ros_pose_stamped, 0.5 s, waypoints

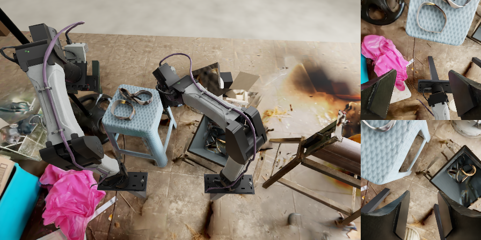R 317 23 153, 55 18 -82, 34 -94 1, 46. L 261 320 303, 46 1 -89, 2 -100 0, 87. Camera -148 -31 844, 48 2 -88, 3 -100 -1
right_pose: {position: {x: 0.3167, y: 0.0233, z: 0.1526}, orientation: {x: -0.939, y: -0.165, z: -0.298, w: 0.046}}
right_gripper: {position: 0.0461}
left_pose: {position: {x: 0.2612, y: 0.3196, z: 0.3032}, orientation: {x: -0.971, y: -0.009, z: -0.239, w: 0.004}}
left_gripper: {position: 0.0870}

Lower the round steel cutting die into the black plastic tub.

right_pose: {position: {x: 0.3571, y: 0.2096, z: 0.0748}, orientation: {x: -0.899, y: -0.225, z: -0.365, w: 0.089}}
